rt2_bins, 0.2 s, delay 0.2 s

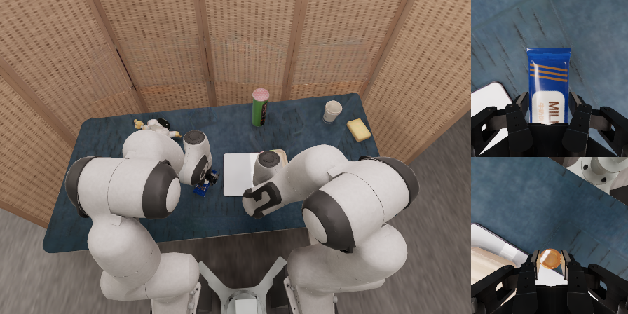R 323 -97 69, 0 0 -100, -53 85 0, 27. L 416 139 72, 0 0 -100, 46 89 0, 53. Camera -104 18 1143, 51 -1 -86, -4 -100 -1

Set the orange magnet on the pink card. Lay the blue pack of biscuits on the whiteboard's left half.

0 164 109 138 128 128 128 203 142 91 126 128 128 157 97
